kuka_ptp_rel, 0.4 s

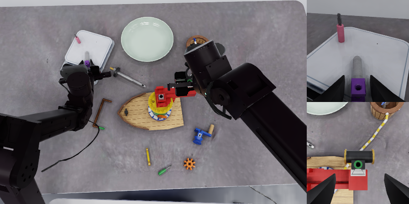R joints 32 103 98 -57 12 24, 394 -103 194, 47 7 -88, 9 -100 -3, 58. L joints -12 121 55 47 -19 -7, 529 249 52, 93 13 -34, 14 -99 2, 29. Camera 148 13 748, 32 0 -95, 0 -100 0

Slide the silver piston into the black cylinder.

R: GRIP(57.7)
L: PTP_REL {A1 -0.01, A2 -0.52, A3 0.02, A4 -0.48, A5 0.13, A6 -0.32}
L: GRIP(0.0)
